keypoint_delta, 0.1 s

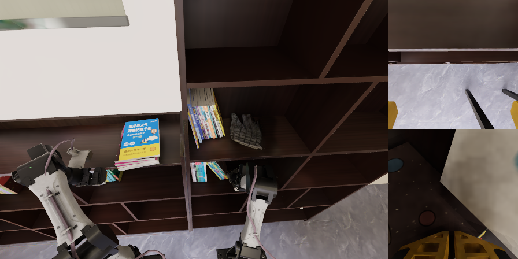R 215 947 512, -27 71 66, 36 71 -61, 3. L -426 582 307, -1 90 43, 100 -2 7, 94. Camera 993, -1 71 70, 100 1 0

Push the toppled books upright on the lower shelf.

R482491480548507506540500509 L500500500
